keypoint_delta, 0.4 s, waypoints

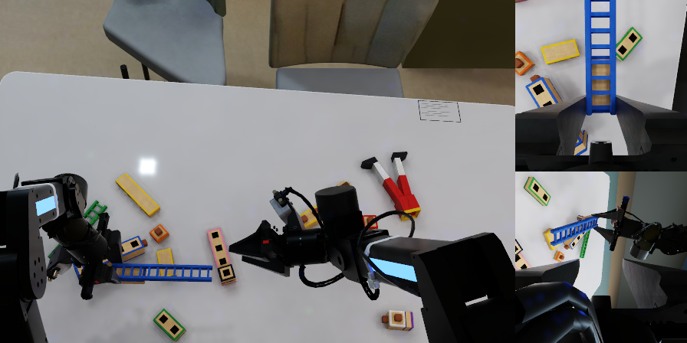R -20 784 296, -93 37 5, -37 -93 -4, 54. L -259 902 302, 29 94 -16, 0 -17 -99, 31. Camera 1023, 1 86 50, 100 -1 0

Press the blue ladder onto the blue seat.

R484495524512510530506528454 L548470527502498511505490449
